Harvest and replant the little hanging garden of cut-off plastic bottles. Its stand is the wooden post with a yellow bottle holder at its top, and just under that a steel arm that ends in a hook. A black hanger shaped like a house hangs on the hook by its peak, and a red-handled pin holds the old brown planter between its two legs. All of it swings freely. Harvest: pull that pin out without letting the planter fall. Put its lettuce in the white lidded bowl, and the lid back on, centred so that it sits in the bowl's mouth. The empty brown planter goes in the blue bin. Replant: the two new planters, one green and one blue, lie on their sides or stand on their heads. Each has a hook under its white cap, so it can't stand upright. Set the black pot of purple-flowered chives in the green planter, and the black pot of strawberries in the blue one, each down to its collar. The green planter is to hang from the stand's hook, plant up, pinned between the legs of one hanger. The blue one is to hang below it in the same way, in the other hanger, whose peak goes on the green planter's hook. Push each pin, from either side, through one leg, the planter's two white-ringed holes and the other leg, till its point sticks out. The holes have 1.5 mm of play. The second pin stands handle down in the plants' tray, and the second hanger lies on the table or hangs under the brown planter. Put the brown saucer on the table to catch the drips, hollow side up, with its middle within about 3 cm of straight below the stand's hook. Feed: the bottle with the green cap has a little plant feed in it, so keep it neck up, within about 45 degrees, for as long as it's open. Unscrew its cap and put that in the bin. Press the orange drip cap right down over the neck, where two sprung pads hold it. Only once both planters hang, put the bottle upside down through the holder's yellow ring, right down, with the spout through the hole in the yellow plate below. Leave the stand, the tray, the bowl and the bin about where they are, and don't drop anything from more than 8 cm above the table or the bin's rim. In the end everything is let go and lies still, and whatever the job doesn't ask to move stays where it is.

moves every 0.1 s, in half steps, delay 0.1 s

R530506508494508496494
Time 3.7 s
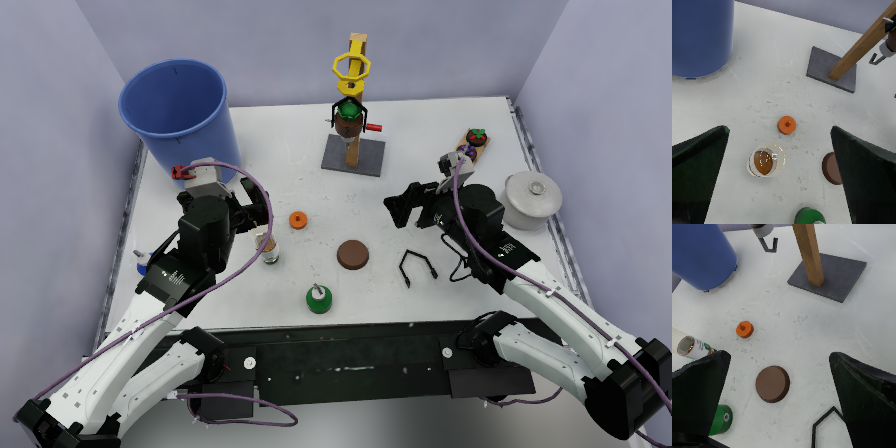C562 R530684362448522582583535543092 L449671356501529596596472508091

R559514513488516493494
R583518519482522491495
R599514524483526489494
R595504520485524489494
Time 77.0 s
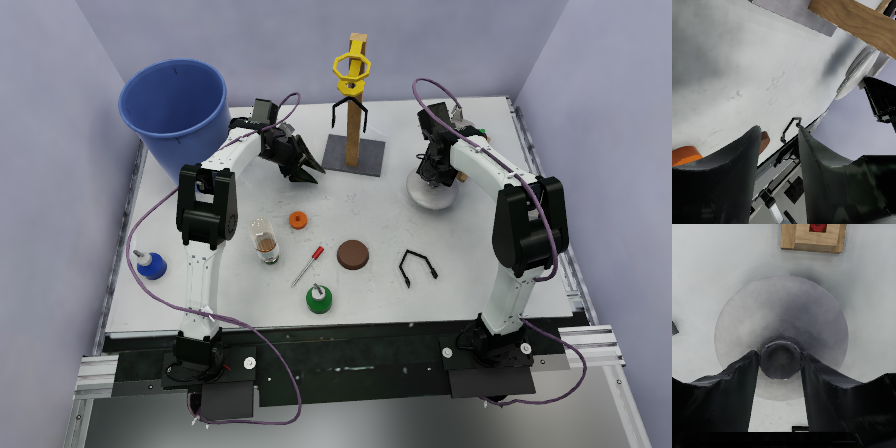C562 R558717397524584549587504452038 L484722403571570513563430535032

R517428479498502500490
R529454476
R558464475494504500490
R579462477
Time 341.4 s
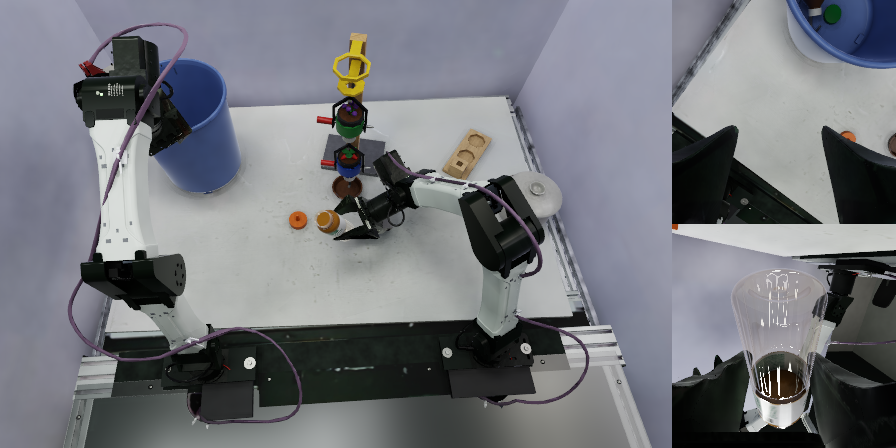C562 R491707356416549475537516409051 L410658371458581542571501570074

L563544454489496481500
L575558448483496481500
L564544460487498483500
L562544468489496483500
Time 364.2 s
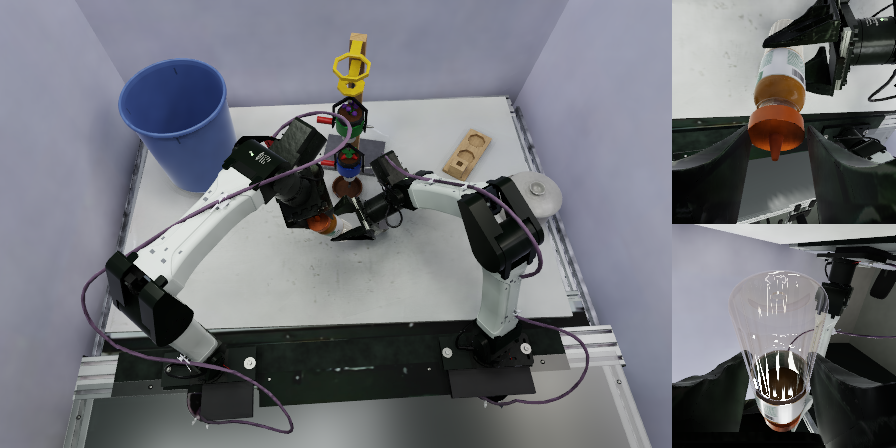C562 R490704354415544472539517409051 L487683349524592530591468526048

R500508504 L500496502
R500508504 L500496502
R500508502 L500496502
R500508502 L500496502
R500508502 L500496502
R500508504 L500496502
R500508504 L500496502
R500506502 L500496502
R500506502 L500496502
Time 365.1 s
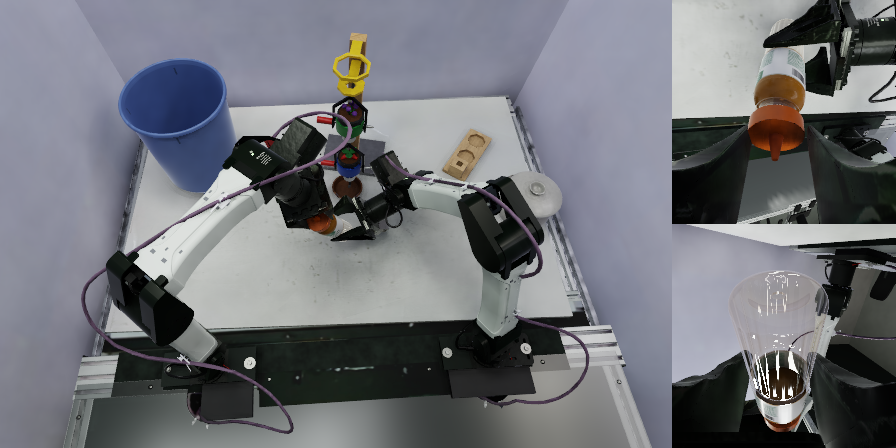C562 R490705354415545472538517409051 L486683349524593530591469526048

R500506502 L502496502
R500504502 L502496502
R500504502 L502496502
L502496502
L502496502
L502496502
L502496502
L502496502
L502496502
L502496502
L502496500
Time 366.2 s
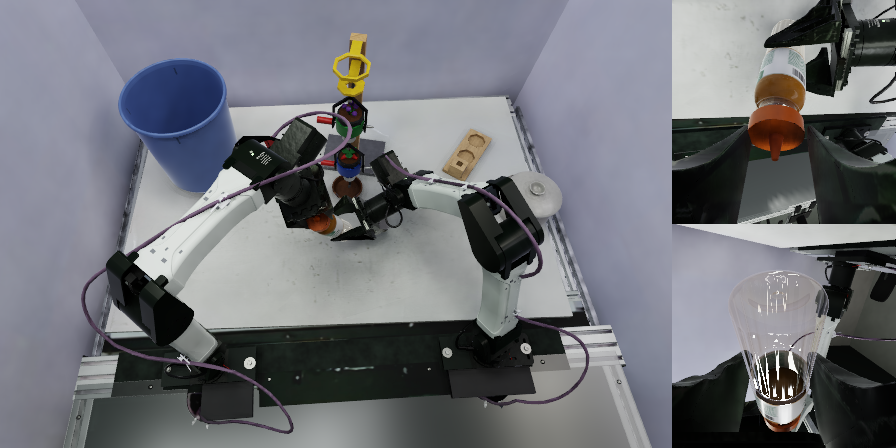C562 R490705354415546473538517409051 L486683349523593530591469526048

L502504502500500500490
L504512504498500502490
L506516506
R500502500498500500490 L507520510
R500502500496502498490 L509524513496500504490
L513528515
L513526515
R498496500494500502490 L513526515
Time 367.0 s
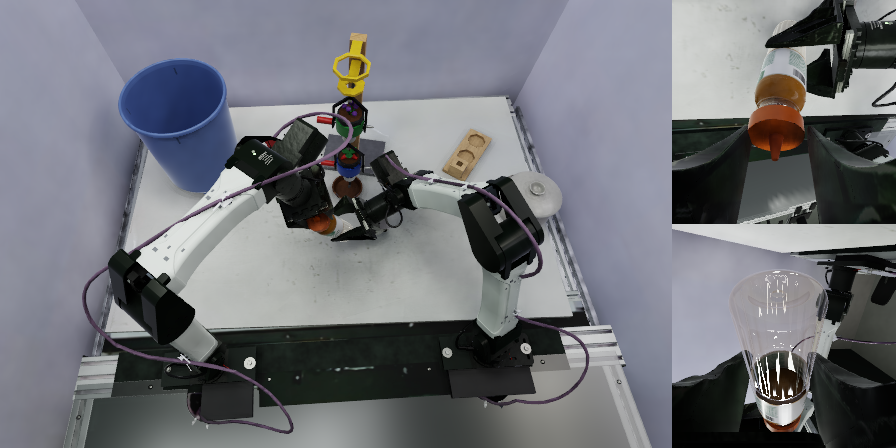C562 R490706354416548474538516409051 L486684350522593530592470526048

R498492500494500504490 L515526517
R498490498494500506490 L515524517
R498488498494500506490 L515522515
R498488498496498506490 L515520513
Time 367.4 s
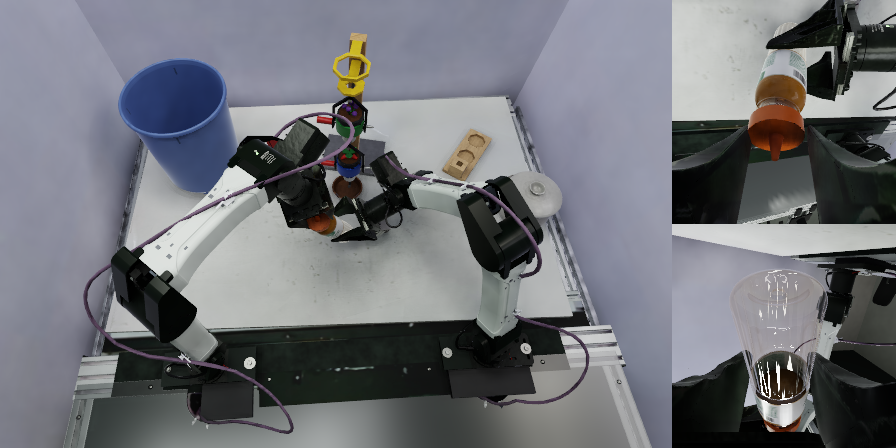C562 R490707355417549474537514408051 L486685350521593530592471526048

R498488498498498506490 L515522511
R498488496498498506490 L515522511
R496486496500498506490 L516520509
R498484496500498508490 L512516505
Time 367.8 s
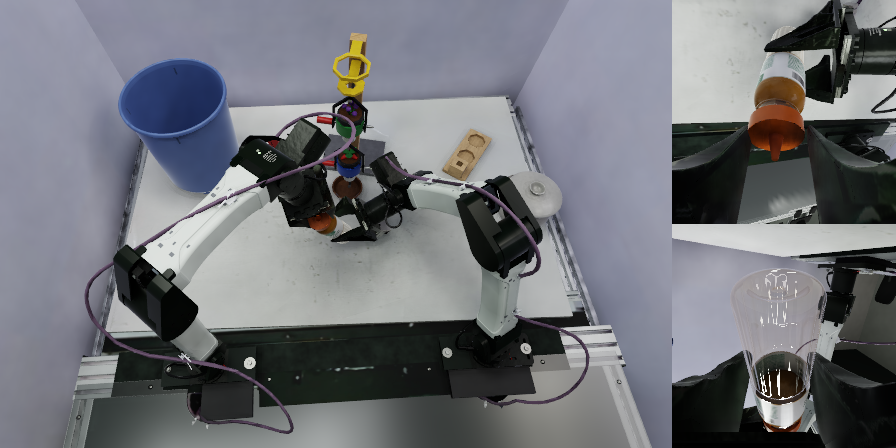C562 R490708355417549473537512408051 L488686352522593530592470526048

R498484498502498508490 L502510500
R498484498502498508490 L500510498
R498484496502496508490 L500510498
R498484496502496506490 L500510498
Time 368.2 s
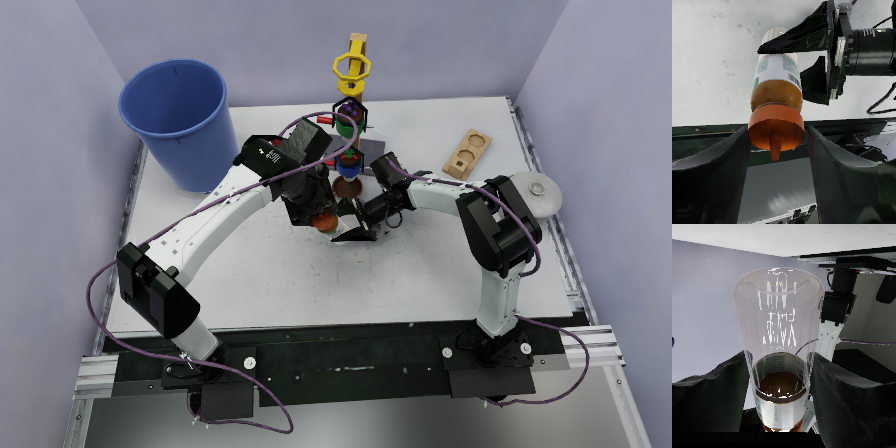C562 R490708355417549474537512408051 L488686352523593530592469526048

R498484496502498506490 L500510498
R498484496502498506490 L500510498
R498486496502498506490 L500510498
R500486496500498506490 L498510498
R500486496 L500510498
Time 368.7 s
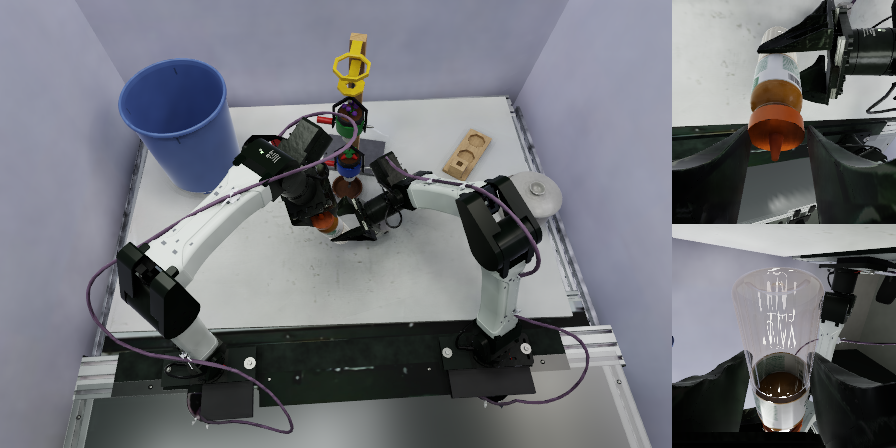C562 R490708355417549474536513408051 L488686352523593530592469526048

R500486496 L500510498
R500486496 L498510498
R500486496 L498510498
R500486496 L498510498
R500486496 L498510498
R498488496 L498510498
R498488496 L498510498
R498488496 L500506498
R500488496 L500500500500500500490
R500488496 L500500500500500500521
R498488496 L500500500500500500521
R498488498 L498500500500500500520
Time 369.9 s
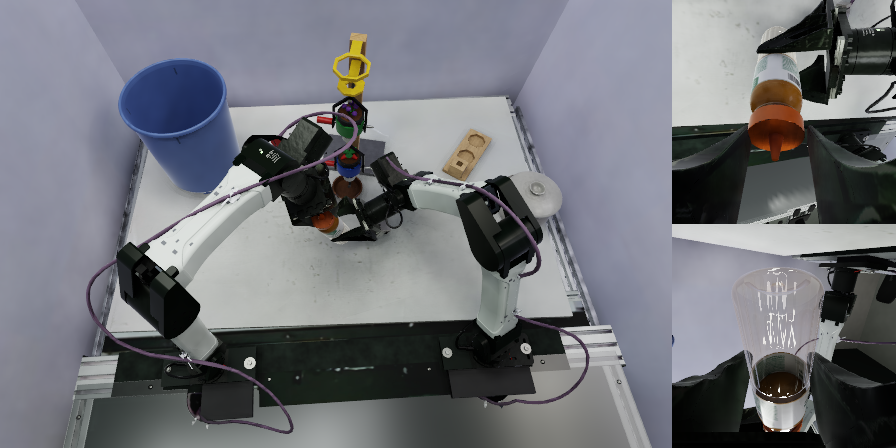C562 R490705354415545472537514408051 L489686353524592530591468526057

R502526506503502490490 L490500493
R503564514499508478490 L483496489500498506500
R503572514499508476490 L481498489500498508500
R501570512499508476490 L475474483500498508500
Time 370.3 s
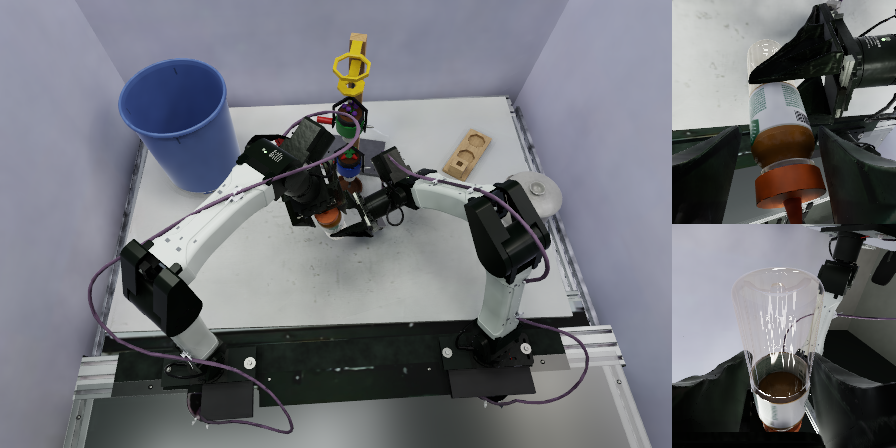C562 R489697353412537470539518410051 L491687353526592529591466525067

R503564512501508476490 L469450476500498506500
R503548512503508480490 L470424472
R503530510507506484490 L472402472
R501520510507504488490 L477420479506500498500
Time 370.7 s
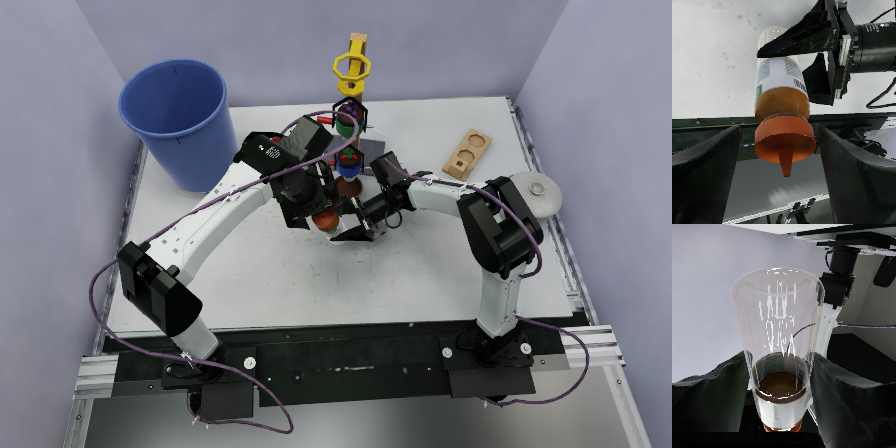C562 R489703353414541470539513409051 L488683350523594527592470526067

R502514508506504492490 L481448483
R500508506504502496490 L485472489
R500502504 L490482495
L494480500
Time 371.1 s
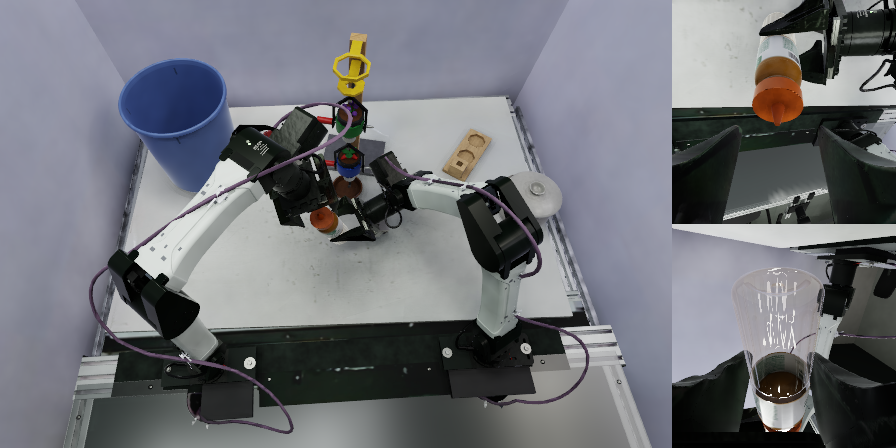C562 R489706354416546472538513408051 L486677348523594527592470526067

L496480504
L498480504506500496500
L498484504
L498490500
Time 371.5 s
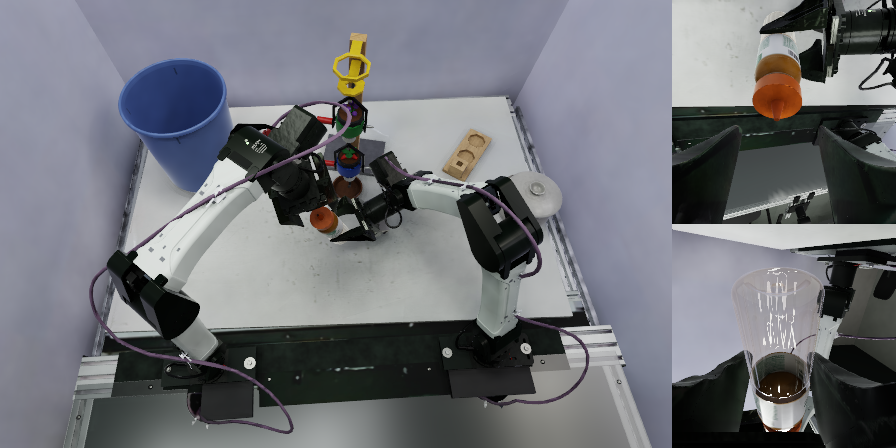C562 R489706354416546472538513408051 L486676348523593528592470526067

L500492500
L500496500
hold
hold
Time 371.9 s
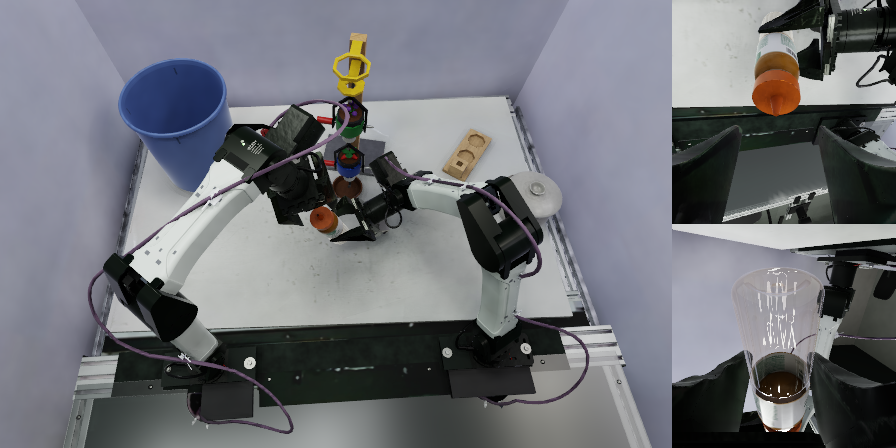C562 R489706354416546472538513408051 L486675348524593529592469525067

hold
R517490485516500497490
R536482468533500492490
R553470455547502487490
R563456450555502483490
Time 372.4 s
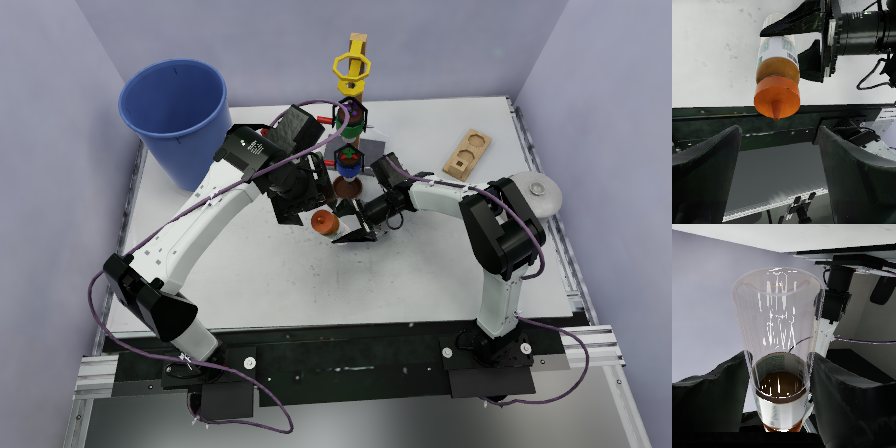C562 R492705351417550476539521410051 L486675348524593529592469525067

R558450461555502483490 L472498496508500506500
R556464469547504481490 L442494491515500511500
R554486473537504478490 L419492485521500517500
R554492475533506476490 L403492484523500519500
